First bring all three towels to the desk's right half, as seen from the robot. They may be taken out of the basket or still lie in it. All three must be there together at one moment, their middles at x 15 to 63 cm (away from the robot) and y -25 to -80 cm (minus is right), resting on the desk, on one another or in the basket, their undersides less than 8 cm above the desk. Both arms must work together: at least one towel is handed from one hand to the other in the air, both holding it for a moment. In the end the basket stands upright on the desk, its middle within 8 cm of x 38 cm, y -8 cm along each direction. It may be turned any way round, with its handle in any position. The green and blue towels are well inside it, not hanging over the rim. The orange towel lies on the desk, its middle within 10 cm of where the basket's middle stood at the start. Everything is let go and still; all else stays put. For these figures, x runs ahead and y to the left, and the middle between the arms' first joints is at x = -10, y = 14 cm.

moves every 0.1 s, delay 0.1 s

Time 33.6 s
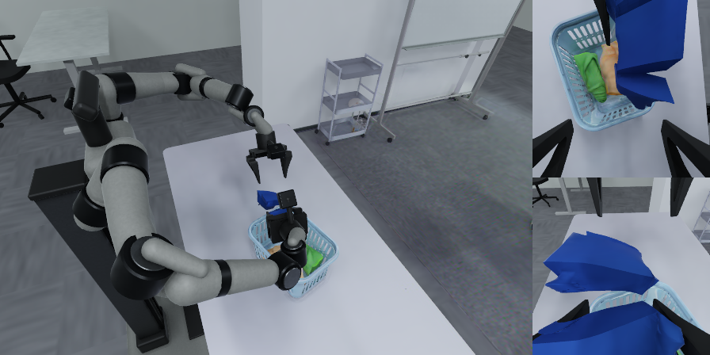C543 R506665393469537588594500533055e450606316 L504656417516587454405500467079e429612489

R514495473490500495490 L501527484502497506500
R512499468487499495490 L505531486504495506500
R513498474490500495490 L503525487503497506500
R513496473490500495490 L501526485502497506500
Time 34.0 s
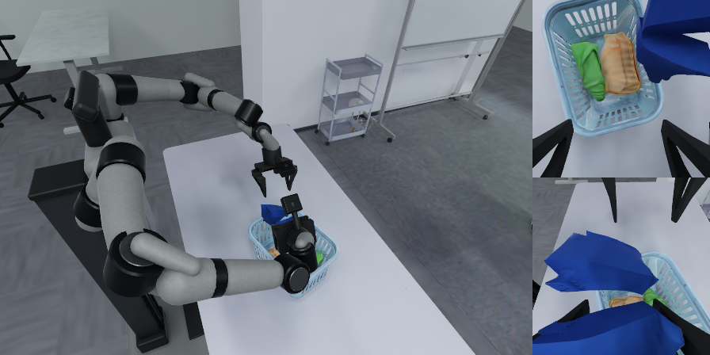C543 R510664382470552580593500536055e448602316 L507667413513590459408495460079e435617482

R513498468487499495490 L505531487504494506500
R512497474491500496490 L501526486503496506500
R513495473491500495490 L500526484502497506500
R512499468487499495490 L506529486504495506500
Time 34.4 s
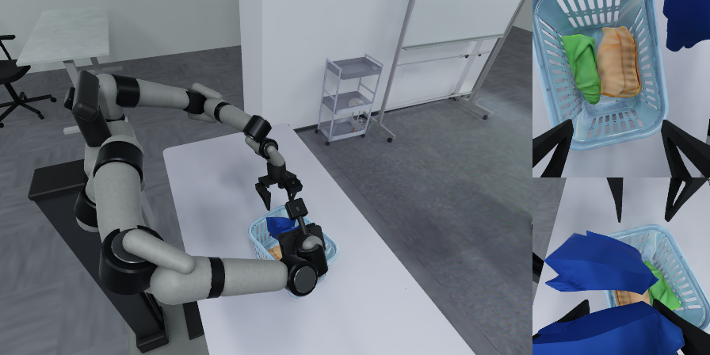C543 R514664372471565570592500538055e447600316 L510677410510593464412491453079e440622475

R512496475490500495490 L502525487503496505500
R512495476492500495490 L499524485502497505500
R511498474491500496490 L503524487503496505500e510501475
R511497474490500496490 L503524487503496505500e510499473
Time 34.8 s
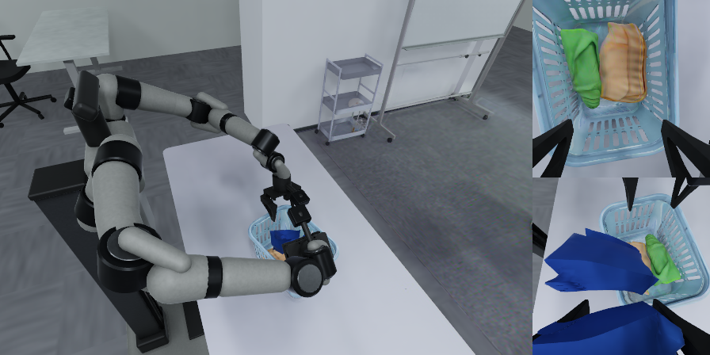C543 R517664362473576559592501540055e447599316 L514687407508595469416490446079e444625467

R507496486495500497490 L498513488501499504500
R505496495 L500507487500500502500
R503499498 L501510488500499503500
R502499498 L500512489500499503500
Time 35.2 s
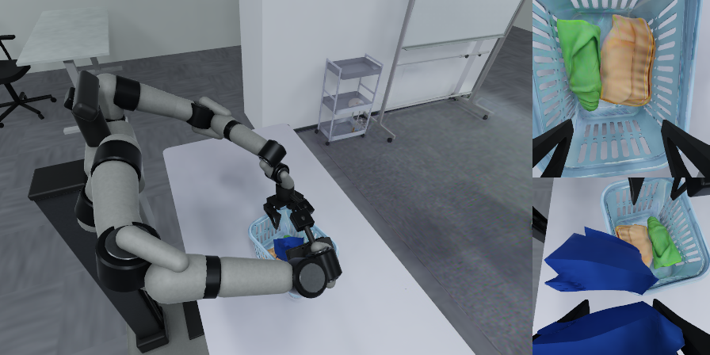C543 R519664357475580554591501541055e446598316 L515693405505596473420488442079e447625460

R502499498 L499510489500500502500
R502499499 L498509490500500502500
R502499498 L498507491
R501499499 L497507492500500502500e502495490
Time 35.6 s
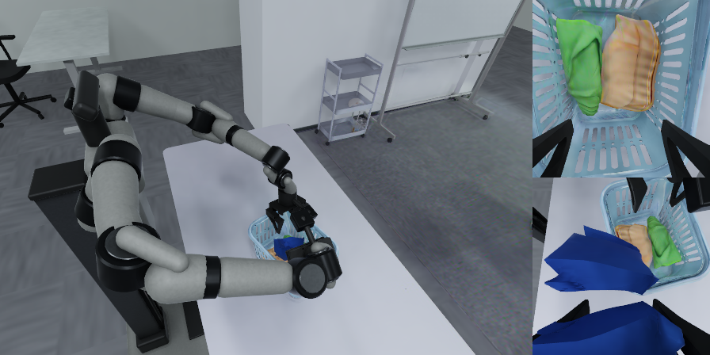C543 R519664357475581554591501541055e446598316 L516696404504597474421487439079e448626455

L497506492e502494490
L498504493
L500502492500501501500
L499503492
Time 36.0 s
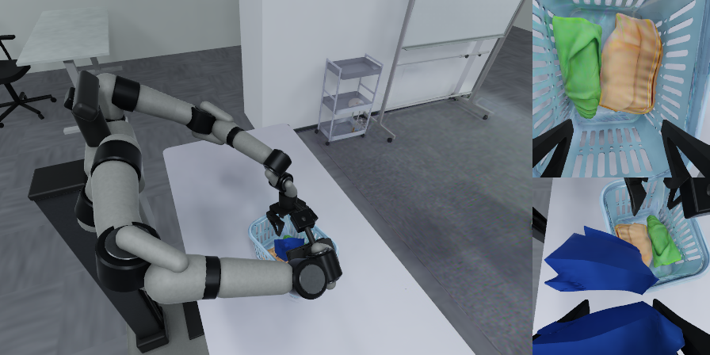C543 R519664356475581554591501540055e446598316 L517698403503597475422487438079e448625453

L498502493
L496500493
L496500494
L496501495
